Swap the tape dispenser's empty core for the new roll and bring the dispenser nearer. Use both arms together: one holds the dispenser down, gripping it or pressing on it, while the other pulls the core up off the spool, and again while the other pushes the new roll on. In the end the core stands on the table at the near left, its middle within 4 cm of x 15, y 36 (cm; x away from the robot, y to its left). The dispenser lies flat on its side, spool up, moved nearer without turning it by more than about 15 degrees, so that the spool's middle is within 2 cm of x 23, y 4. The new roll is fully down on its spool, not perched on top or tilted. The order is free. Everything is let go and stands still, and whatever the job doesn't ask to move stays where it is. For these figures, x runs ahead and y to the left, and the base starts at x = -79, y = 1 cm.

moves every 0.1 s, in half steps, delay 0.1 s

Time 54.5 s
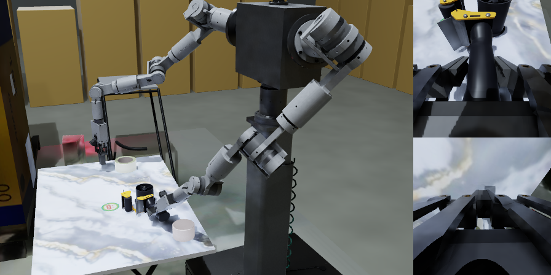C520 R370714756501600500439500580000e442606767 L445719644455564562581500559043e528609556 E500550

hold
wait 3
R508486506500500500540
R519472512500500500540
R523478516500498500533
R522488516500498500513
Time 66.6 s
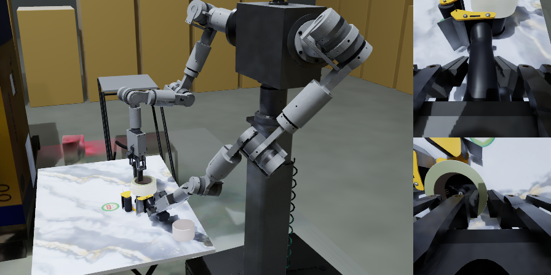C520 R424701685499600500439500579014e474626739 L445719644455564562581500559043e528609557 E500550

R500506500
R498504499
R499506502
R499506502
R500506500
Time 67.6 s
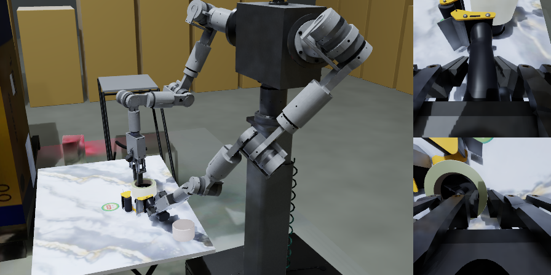C520 R424705685500600501439499579014e474626738 L445719644455564562581500559043e528609557 E500550

hold
hold
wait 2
R500500500500500500514
R500500500500500500511
R500500500500500500509
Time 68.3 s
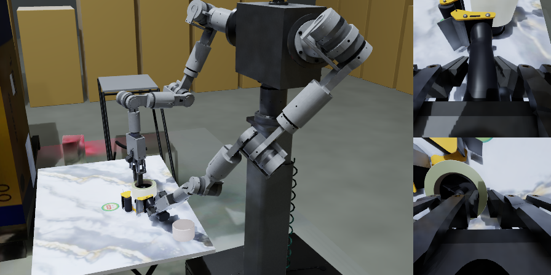C520 R424705685500600501439499579022e474626738 L445719644455564562581500559043e528609557 E500550

hold
hold
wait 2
R495500507
R493500512
R497500507
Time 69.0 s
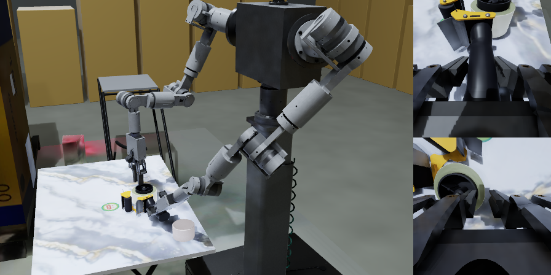C520 R424705686500600502439499579023e474626739 L445719644455564562581500559043e528609557 E500550

R495498507
R494498508
R494498508
R495500507
R493500506
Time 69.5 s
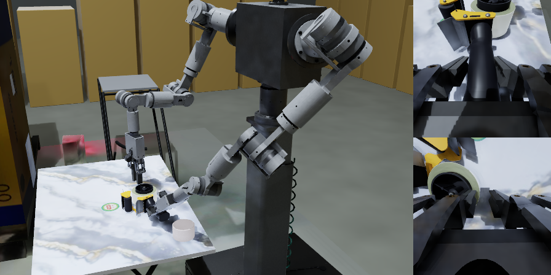C520 R422705688500600502439499579023e473626740 L445719644455564562581500559043e528609557 E500550

R494500508
R498500506
R499502502
R497506501
R499506502
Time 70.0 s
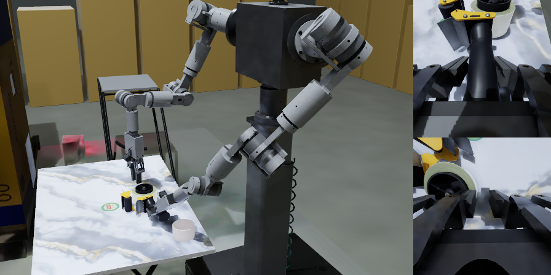C520 R421706689500600501439499579023e473626741 L445719644455564562581500559043e528609557 E500550

R500504500
R500506500
R500506500
R500506500
R500506500
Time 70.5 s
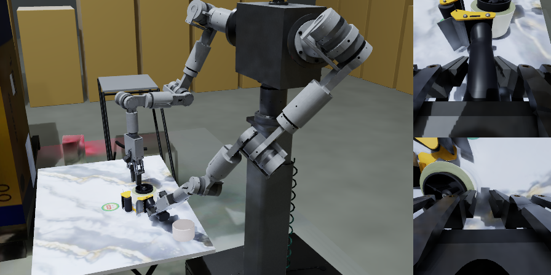C520 R421707689500600501439499579023e473626741 L445719644455564562581500559043e528609557 E500550

R500506500
R500506500
R500506500
R502506501
hold
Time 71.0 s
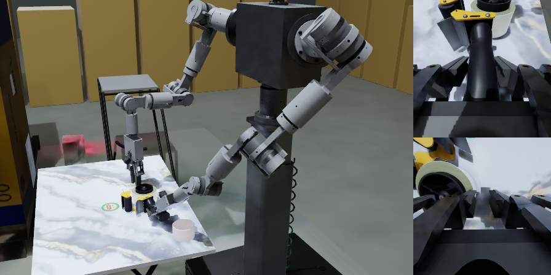C520 R421709689500600501439499579023e473626741 L445719644455564562581500559043e528609557 E500550

hold
hold
hold
R500502500
R500504500
R500500500
R500500500
R500500500
R500496500
R501496503
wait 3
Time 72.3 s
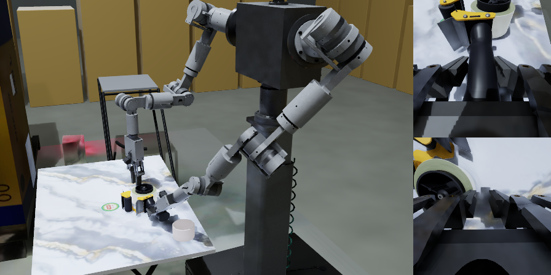C520 R421709690500600501439499579023e473626742 L445719644455564562581500559043e528609557 E500550

hold
L500500500500500500532
L500500500500500500532
L500500500500500500530
L500500500500500500512
hold
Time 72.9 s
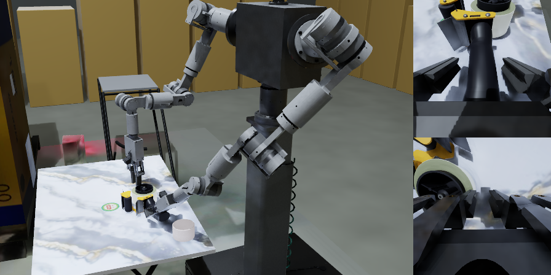C520 R421709690500600501439499579023e473626742 L445719644455564562581500559074e529610555 E500550

hold
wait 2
R500482500 L504480495
R500466500 L508462492
R498440506 L509448480
R495420513 L515440476
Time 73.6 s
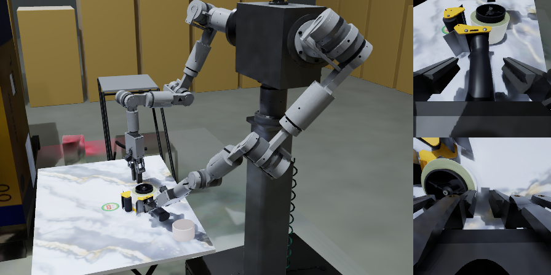C520 R422702690501600502439499579023e472626743 L447711644455564563581500558074e532612545 E500550

R487420529 L521430466
R483426545 L529424458
R486446538 L523442462
R489464526 L516460472
R495482513 L508480486
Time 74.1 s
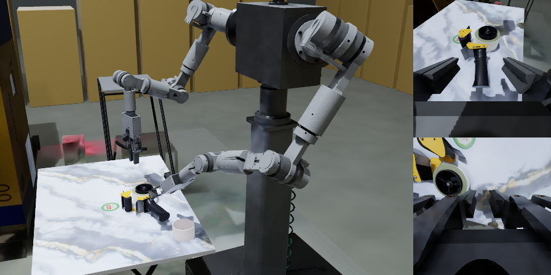C520 R419685699501600502439499579023e467624746 L453694636455564563581500558074e542617529 E500550

R498496504 L502498494
hold
hold
hold
hold
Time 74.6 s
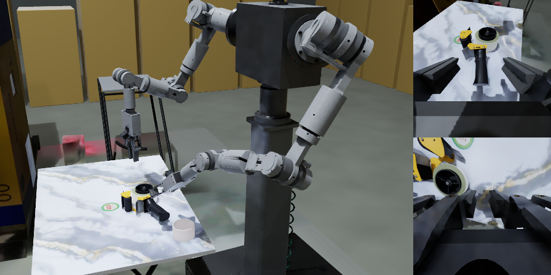C520 R418684699501600501439499579023e466624747 L453693635455564562581500559074e542617527 E500550

hold
hold
hold
hold
hold
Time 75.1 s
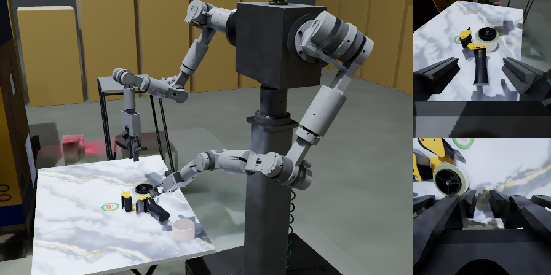C520 R418684699501600501439499579023e466624747 L453693635455564562581500559074e542617527 E500550

hold
hold
hold
hold
hold
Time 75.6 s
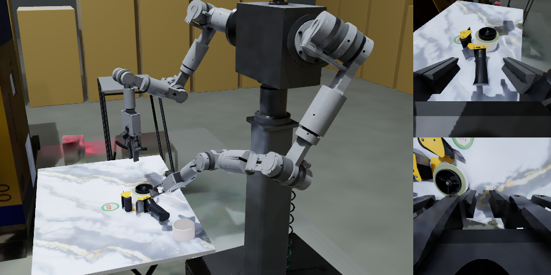C520 R418684699501600501439499579023e466624747 L453693635455564562581500559074e542617527 E500550

done
